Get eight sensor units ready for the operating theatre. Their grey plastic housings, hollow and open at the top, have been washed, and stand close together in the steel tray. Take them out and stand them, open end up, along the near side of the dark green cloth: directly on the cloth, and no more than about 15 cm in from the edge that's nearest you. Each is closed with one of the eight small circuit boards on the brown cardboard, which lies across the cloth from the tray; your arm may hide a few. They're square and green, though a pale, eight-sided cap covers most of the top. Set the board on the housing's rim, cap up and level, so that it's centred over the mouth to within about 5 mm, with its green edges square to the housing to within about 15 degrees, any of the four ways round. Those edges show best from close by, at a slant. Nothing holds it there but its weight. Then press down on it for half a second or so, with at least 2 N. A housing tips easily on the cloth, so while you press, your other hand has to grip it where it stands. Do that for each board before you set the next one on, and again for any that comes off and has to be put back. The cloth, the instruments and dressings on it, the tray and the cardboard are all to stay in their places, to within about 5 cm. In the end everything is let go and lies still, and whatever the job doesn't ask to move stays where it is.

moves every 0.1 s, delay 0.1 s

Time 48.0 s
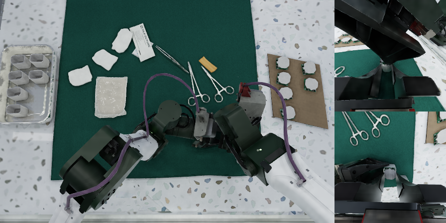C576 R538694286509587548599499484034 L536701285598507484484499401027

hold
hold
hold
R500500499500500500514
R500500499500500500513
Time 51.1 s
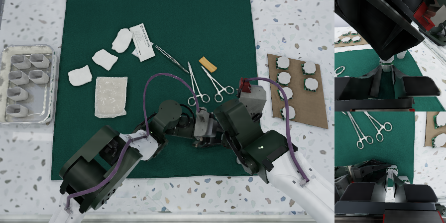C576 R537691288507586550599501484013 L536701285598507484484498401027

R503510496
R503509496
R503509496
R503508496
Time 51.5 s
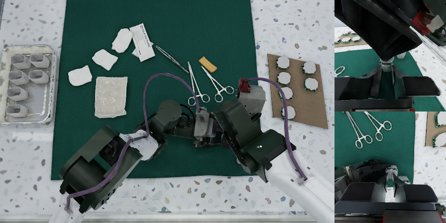C576 R537691288508587549599500484013 L536701285598507484484498401027

R503507496
R503507496
R503507496
R503507496
R503507496
R503507496
R503507496
R503498496499500499500
R502489496
R504476496500499500500 L500500500501500500537
R506462495 L500500500501500500537
R521453493501497500500 L497491502503500500531
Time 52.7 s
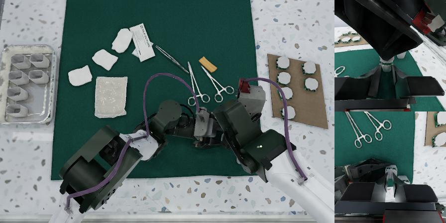C576 R538691287509587548599499484013 L536701285598507484484498401047

R534446493503496501500 L494482503505501501500
R551462499503491499509 L488475504506501505500
R560479505501485498509 L481473504506500508500
R555506518499475499526 L473482504504500514500
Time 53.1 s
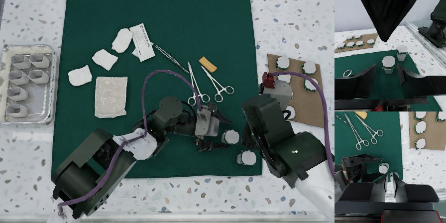C576 R549678288507586551599501485018 L536693286598508484484504401063

R546525528499465501520 L467495502501500519500
R539532537501465502525 L466508500498500525500
R538534543503467502512 L468513499497500528500
R533529540505476501511 L469508502498500529500
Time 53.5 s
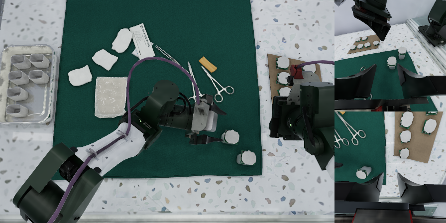C576 R569687294499589546600500502047 L530683289597521486484508402063

R530523537506482500500 L467502503499500530500
R520512531507488500500 L451499503500500532500
R515504527507492500500 L437499503500499534500
R507495523507495500500 L416507500498498532500
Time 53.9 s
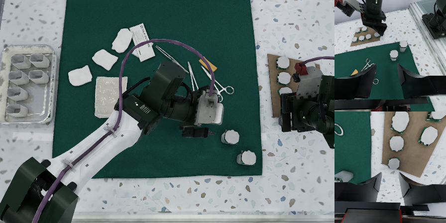C576 R580699300493590542599501515054 L523677293589543489484508402063

R503488521508496500500 L403515497497498529500
R499486518507497501500 L395522495496498526494
R498486516507498501500 L396524495496498524494
R498487515506498501500 L398526492495499522493
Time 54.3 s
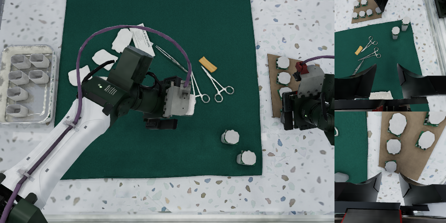C576 R581700302493590544598500517054 L497675298577563496489508401060

R498487514506498501500 L400528488493500522500
R498488512505499501500 L401526488493501521495
R499491508503499501500 L402524487492501520500
R499495503 L403519486492501519495
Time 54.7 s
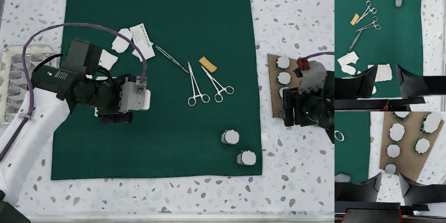C576 R581698305491588547598500518054 L467678301564577501494507400054

R499497501 L405514486492501518500
L407510489493502518495
L408508494494502517500
L409511496493502517495
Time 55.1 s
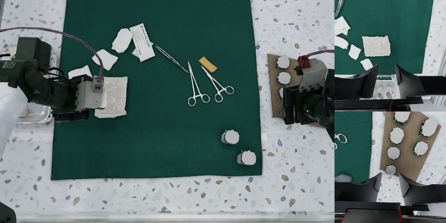C576 R581697306491587548598500519054 L437679303550587505499506400049

L409516496491501516500
L411526495490501515500
L413530494490501513500
L425536493490502509500
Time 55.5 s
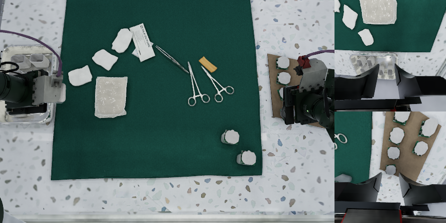C576 R581697306491587548598500519054 L408679306534594509503509400045

L436540492490503505500
L456540491490503501500
L471537491491503499500
L486528492492503498500
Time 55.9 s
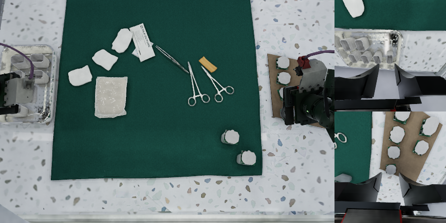C576 R581697305491588547598500519054 L387686306526596506504506400045

L495521494494503498500
L500517494494503497500
L501517493494502497500
L502517492493501497500
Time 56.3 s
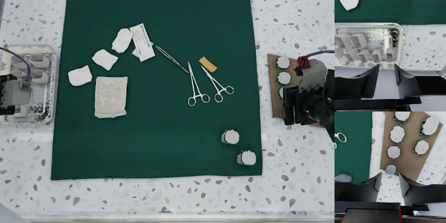C576 R581697305491588547598500519054 L384688307525597506503505400045

L502517492493501497500
L502516492493501497500
L502510492495501498500
L501503493497500498500
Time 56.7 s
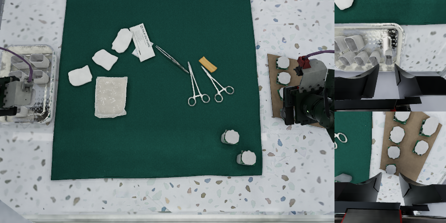C576 R581697305491588547598500519054 L385692306527596502502501400045

L501498495
L501498496
L502498498
L502498500
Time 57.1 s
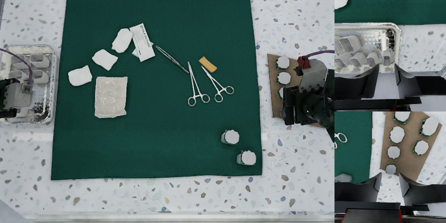C576 R581697305491588547598500519054 L384692304528596500502499400045

L502498501
L501498501
L501498501
L501498501
L501499501
L501499501
L501498501
L501499501
L501499501
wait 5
R501507502501501500500 L501507502500498500495
R502514504502502500500 L501516503500496500495
R501521502 L501522503500497501500
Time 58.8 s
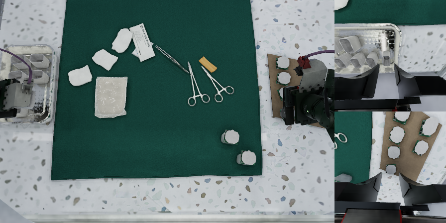C576 R581697306491587548598500519054 L385692305528596500502499400042

R500529497499501500500 L501528501
R499529493497501501500 L500523500
R500525493496501501500 L499517500
R500518494497501501500 L500514500
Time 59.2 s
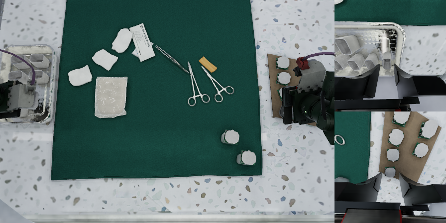C576 R581700307491586550598499519054 L384696305528596502504501400040

R500515495497501501500 L500513498
R499516493496501501500 L501513497
R499516492496501501500 L501513496497499499500
R499515492496501501500 L501512496497499499500
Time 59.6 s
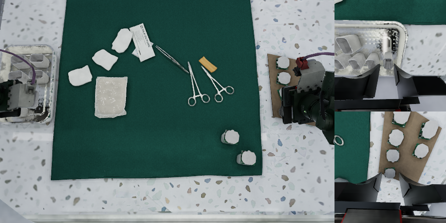C576 R581701307491586551598499519054 L384697306527596503505502400040

R499510494497501500500 L501510497
R500504498499501500470 L500508497498500499475
R500500501500501500470 L500505498498500500475
R500500501500500500479 L500502499499500500482
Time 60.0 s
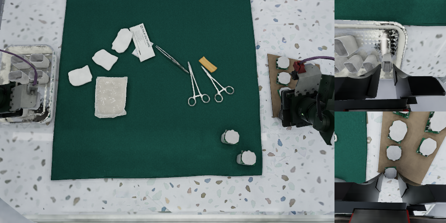C576 R581704305491587548598500518040 L384699305528596502505500400031

R500500500500500500491 L500501499499500500488
R500500500500500500491 L500501499499500500488
R500499500500500500491 L500501499500500500488
R500493500 L501494497499500500490
R500485501501500500490 L501487496
R500477501 L502474495498500499490
R500469501 L502461495
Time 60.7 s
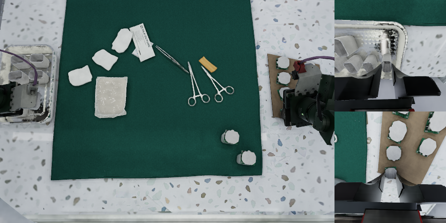C576 R581704305491587548598500518034 L385699305528596501505499400028

R500467502 L500452498
R501468504 L499450500
R500475503 L500459499501500501490
R500482502 L501466499
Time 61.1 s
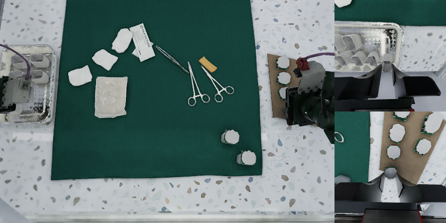C576 R581699305491588547598501518034 L384690305528596500505498400028

R501484503 L501475498
R501484505 L500479500
R501484506 L500483500
R501483506 L500485500
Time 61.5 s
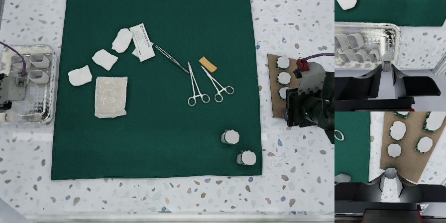C576 R581699304491588546598501518034 L384686305529596499506497400028

R501484506 L499485501503500501490
R501489504 L499485502503500501490
R500496502 L499486502503500501490
R500502499 L499487502503501501490
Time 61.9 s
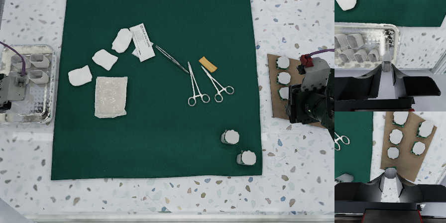C576 R581695306491586549598500518034 L384685305529596499506497400028

R500503498 L500491501
R500503499 L500493500
R500502499 L500493501
R500502500 L500495501
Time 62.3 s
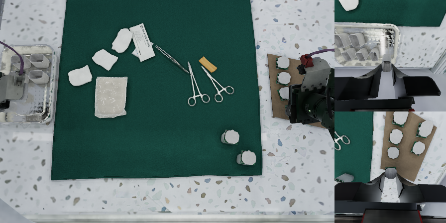C576 R581695306491587549598500518034 L384683305528596500506498400028

R500503499
R500502500
R500502500
R500502500
R500502500
R500502500
R500502499
R500502500
R500502499
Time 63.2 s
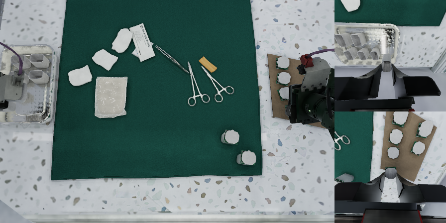C576 R581695306491587549598500518034 L384682305528596501505499400028

R500502500
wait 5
L507497498501499501490
L514492496502499501490
L529490492
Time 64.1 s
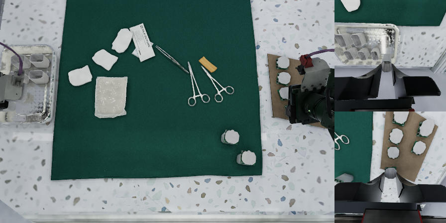C576 R581695306491587549598500518034 L385682305528596501505500400028

L543487487502499501490
L560489483
L570492481501499500490
L577496480500498499490
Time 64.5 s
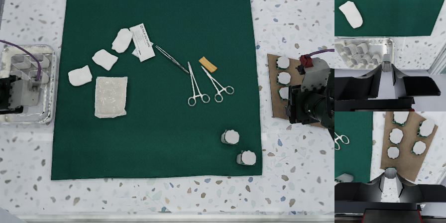C576 R581695306491587549598500518034 L398678301527596502501502400028

L580499480499498499490
L581502481498497498490
L582505482498496498490
L582507482498495498490
